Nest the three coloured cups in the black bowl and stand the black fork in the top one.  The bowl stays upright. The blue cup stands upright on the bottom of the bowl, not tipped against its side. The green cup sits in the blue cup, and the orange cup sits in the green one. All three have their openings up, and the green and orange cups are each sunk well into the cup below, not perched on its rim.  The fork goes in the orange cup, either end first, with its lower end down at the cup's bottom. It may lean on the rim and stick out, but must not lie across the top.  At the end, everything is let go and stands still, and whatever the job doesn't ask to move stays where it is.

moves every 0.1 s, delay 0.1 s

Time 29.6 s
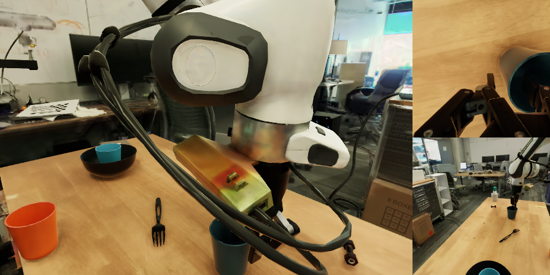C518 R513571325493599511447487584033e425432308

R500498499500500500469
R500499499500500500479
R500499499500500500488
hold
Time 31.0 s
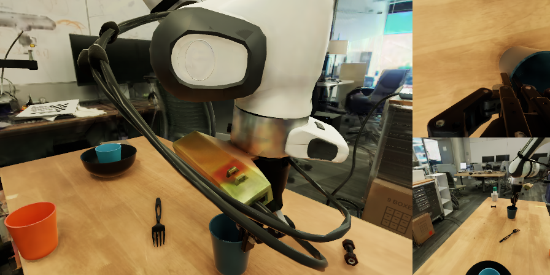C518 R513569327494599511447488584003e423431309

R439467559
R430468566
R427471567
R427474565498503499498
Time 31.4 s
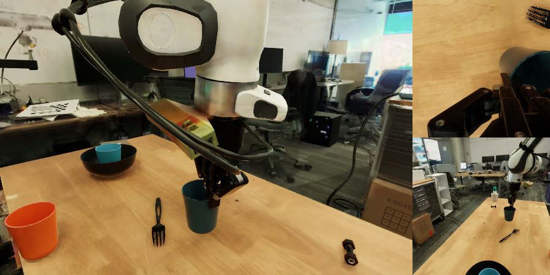C518 R498560345492599512446486583003e413423312

R430477562498503498498
R432480561498503498498
R433481561498502498498
R435482562498502498498
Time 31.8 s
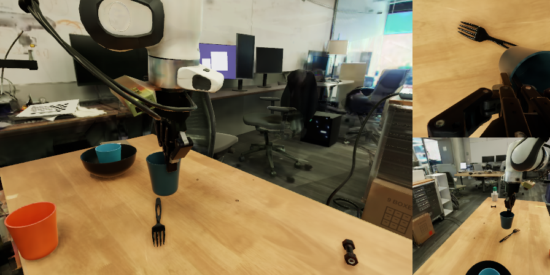C518 R476554367491599512446485583003e400417313

R436483563498502498498
R437484564499503497498
R438486564499503497498
R438487565499503497498
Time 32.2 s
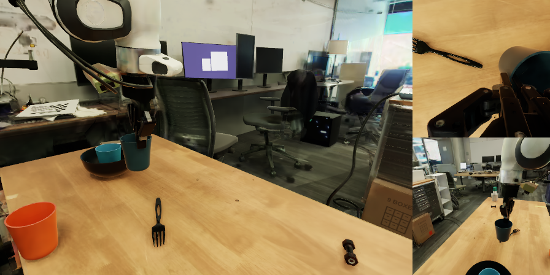C518 R455549388491599512446485583003e392414314

R440488565498503498498
R441489566499503498498
R450491561499503498498
R457494557499503498498
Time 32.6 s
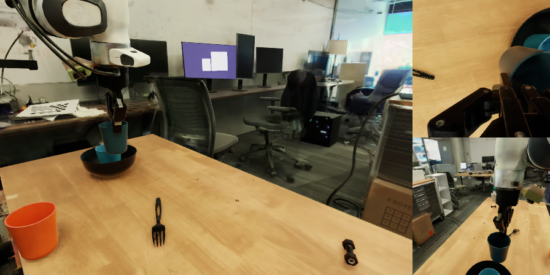C518 R434545407491599511446486583003e387414317

R471500544499503498498
R482505535498503499498
R494507523498503499498
R502507515498502499498
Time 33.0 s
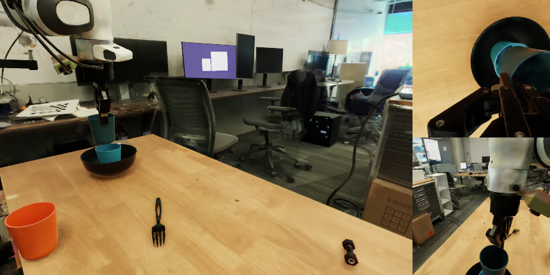C518 R422543418492599512446486583003e385414320

R505506510
R505504508
R504503507
R504503507
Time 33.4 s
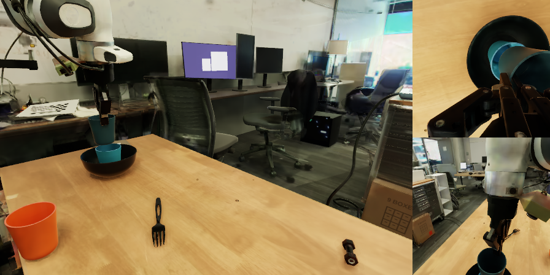C518 R422544420493599511446486583003e386415322

R503503506
R502503505
R501502502
hold
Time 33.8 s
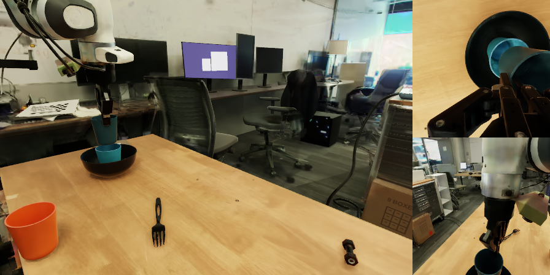C518 R423545422494599511447488584003e387416323

R501499498
R500498498
R499498498
R498499498
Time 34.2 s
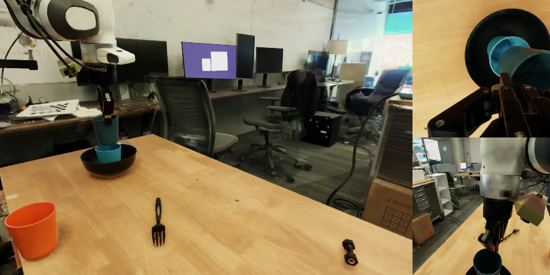C518 R424545422494599511448488584003e387416324

R499499498
R499499498
R500498498
R500498498
R500498499
R500508498
R500517498
R500529497
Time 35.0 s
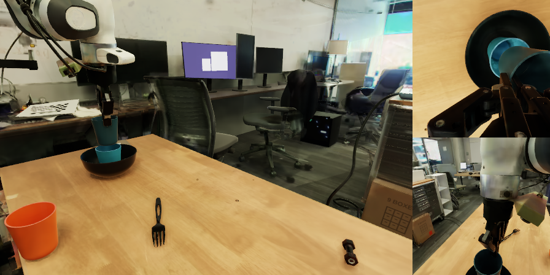C518 R423545422493599510447488584003e388417324

R501539498
R502543500
R503542502
R503536503
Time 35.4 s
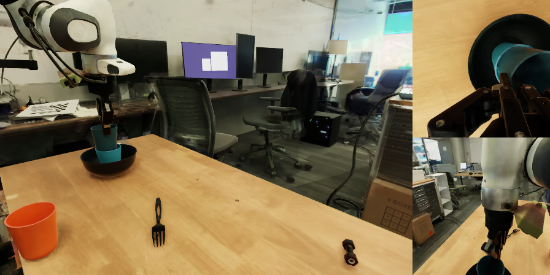C518 R422553420492599508447489584003e390418327

R503531503
R503524503503501499498
R504519502503501498498
R504514502
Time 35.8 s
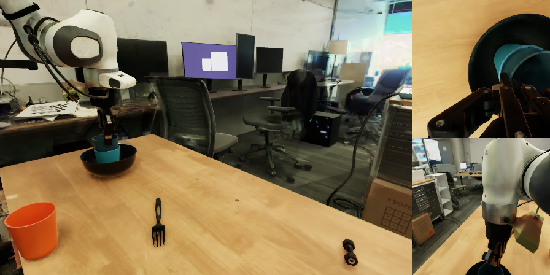C518 R422561420492599508447489584003e393421331

R504510502
R503508501
R503507501
R503507501
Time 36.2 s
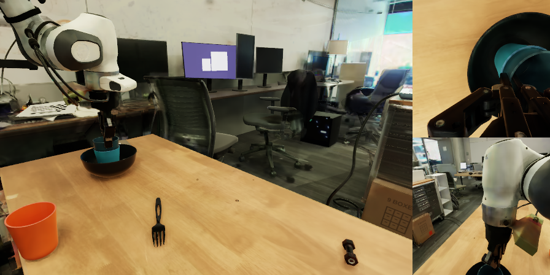C518 R422562421492599509448488584003e393422332

R503507501
R503506500
R502504500
R501502500
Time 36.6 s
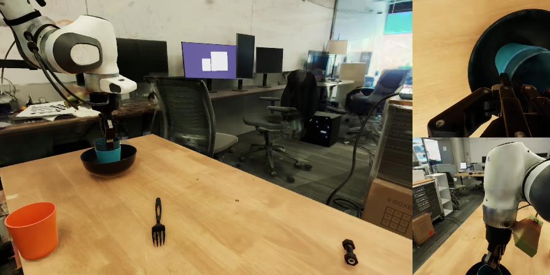C518 R423564421493599511448487584003e394422332

hold
hold
hold
hold
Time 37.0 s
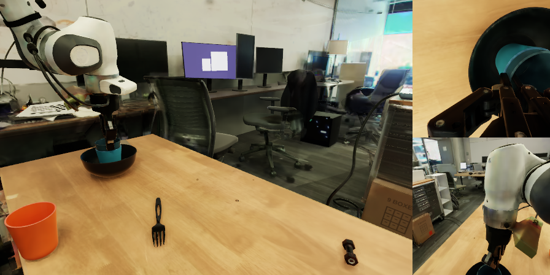C518 R423564421494599511448487584003e394423333

hold
R499499500499500501532
R499499500499500501532
R499499500499500501528
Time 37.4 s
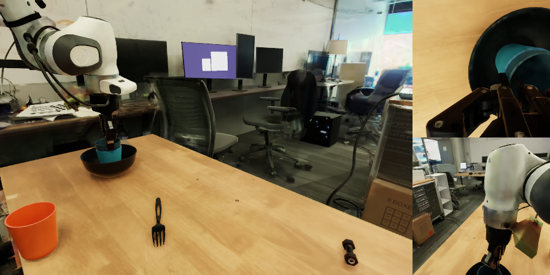C518 R423564421494599511448487584010e394423333

R499499500499500501520
R499499500499500501511
hold
hold
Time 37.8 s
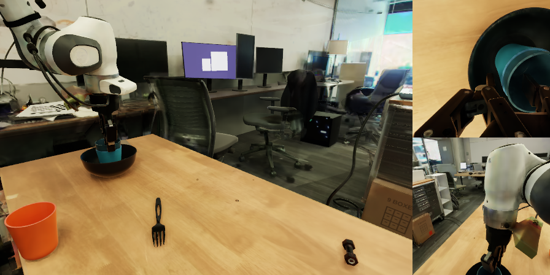C518 R423564421494599511448487584035e394423333

hold
hold
hold
hold
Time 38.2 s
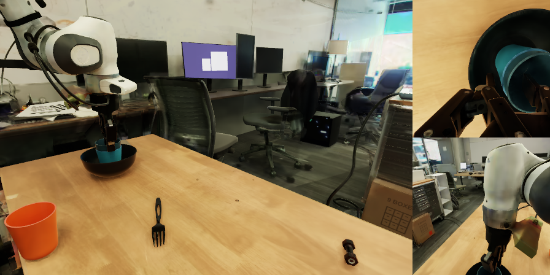C518 R423564421493599510448488584035e394423333

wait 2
R500492499
R500484497
R501469479501498500500
R501456461501497500500
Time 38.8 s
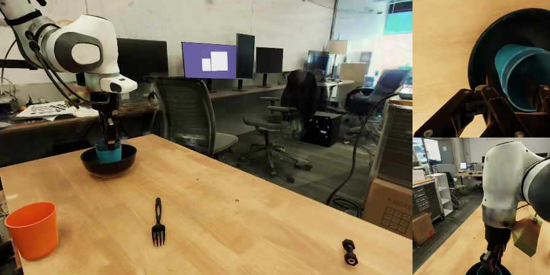C518 R423562421493599510448488584035e393422331

R501457433501487500500
R499463409501477500500
R498477394501467499500
R496488388502461499500
